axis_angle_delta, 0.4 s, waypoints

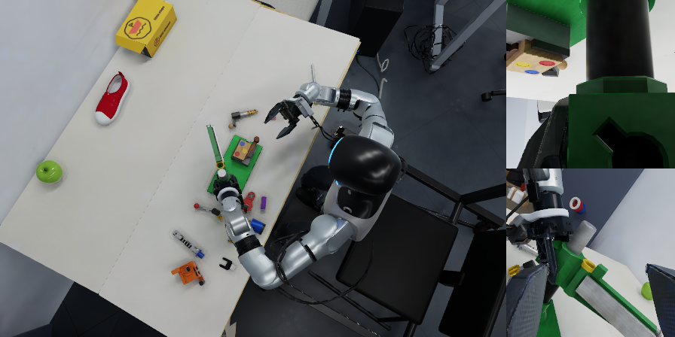R 268 -64 221, 23 97 12, 80 -26 54, 55. L 341 117 109, 51 -53 -68, 71 70 -1, 42. Camera 156 274 1159, 11 -21 -97, -88 -47 0

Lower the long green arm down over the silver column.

right position: 0.0 0.0 0.0; rotation: -0.42 0.17 0.89 0.1; gripper: 5.6
left position: -0.2 -0.3 -0.1; rotation: 0.00 0.00 -1.00 14.7; gripper: 0.1
